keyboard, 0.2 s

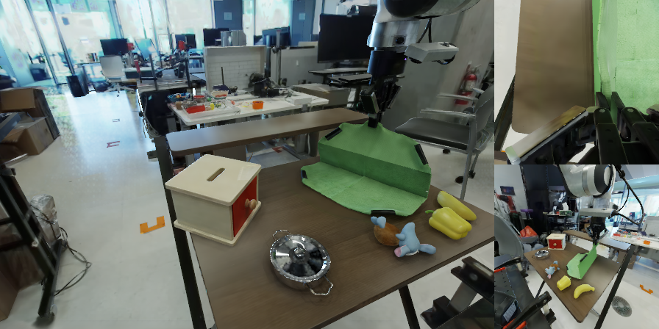R 316 191 586, 1 100 -1, -83 0 -56, 9. Camera 357, -1 46 89, 100 3 0

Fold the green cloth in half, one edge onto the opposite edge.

> r1 x9
